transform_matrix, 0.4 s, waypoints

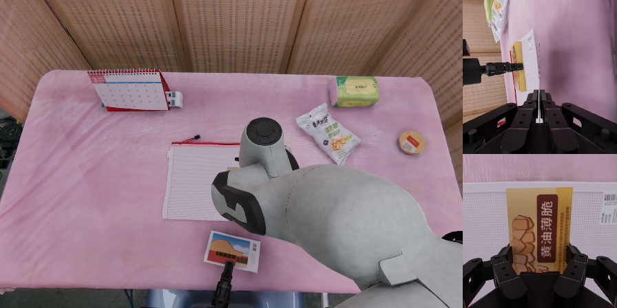R 481 -55 24, 0 0 -100, -100 -5 0, 63. L 226 -5 68, 88 -16 -45, -44 9 -89, 3. Camera 230 -8 850, 37 2 -93, 7 -100 0
right matrix: 0.051 -0.999 0.000 0.481 -0.999 -0.051 0.003 -0.055 -0.003 0.000 -1.000 0.024; gripper: 0.063
left matrix: -0.186 -0.445 0.876 0.226 -0.983 0.089 -0.163 -0.005 -0.005 -0.891 -0.454 0.068; gripper: 0.003

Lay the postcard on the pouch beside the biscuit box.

right matrix: 0.052 -0.999 -0.003 0.481 -0.999 -0.052 0.003 -0.056 -0.003 0.003 -1.000 0.022; gripper: 0.085
left matrix: -0.188 -0.451 0.872 0.226 -0.982 0.089 -0.166 -0.005 -0.002 -0.888 -0.460 0.068; gripper: 0.000
